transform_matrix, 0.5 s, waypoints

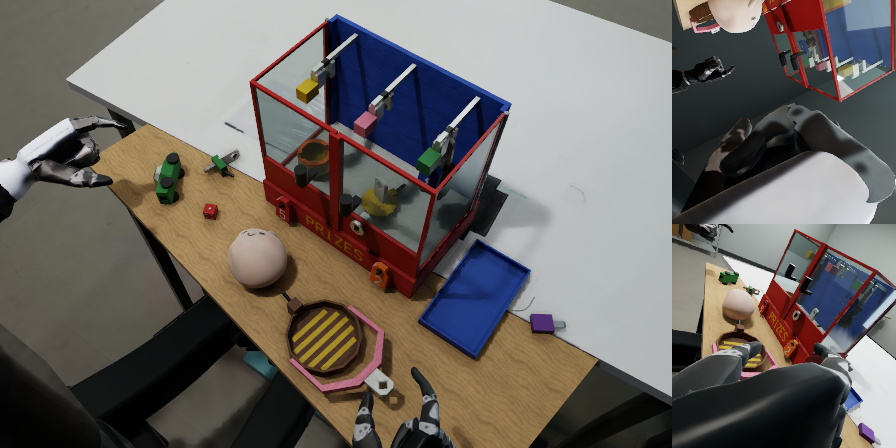R 342 -255 164, 48 87 -12, 80 -38 46, 53, tips -22 96 167, -25 169 181, -27 98 112, -47 103 114, -63 103 107. L 329 272 165, 39 -90 19, 83 43 34, 73, tips 47 93 160, 48 186 161, 42 111 102, 62 113 95, 78 117 89. Camera 156 -340 821, 40 37 -84, 68 -74 0
right matrix: -0.352 0.802 0.482 0.342 0.319 -0.381 0.868 -0.255 0.880 0.459 -0.121 0.164; gripper: 0.053; thumb: -0.022 0.096 0.167; index: -0.025 0.169 0.181; middle: -0.027 0.098 0.112; ring: -0.047 0.103 0.114; little: -0.063 0.103 0.107
left matrix: 0.386 0.835 0.393 0.329 -0.022 0.434 -0.901 0.272 -0.922 0.339 0.186 0.165; gripper: 0.073; thumb: 0.047 0.093 0.160; index: 0.048 0.186 0.161; middle: 0.042 0.111 0.102; ring: 0.062 0.113 0.095; little: 0.078 0.117 0.089

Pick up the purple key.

right matrix: -0.413 0.852 0.323 0.447 0.681 0.054 0.730 -0.291 0.604 0.521 -0.602 0.133; gripper: 0.050
